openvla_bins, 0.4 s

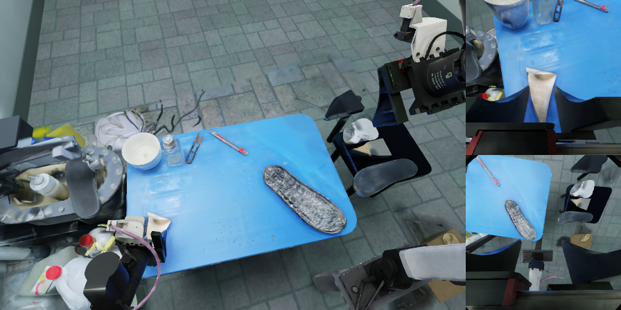R 319 -82 476, -18 5 98, 94 -29 19, 87. L -207 203 639, 10 -59 80, 100 7 -7, 52. Camera 860, 0 -47 -88

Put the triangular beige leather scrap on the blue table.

128 128 128 128 128 128 255 128 133 136 127 127 128 32
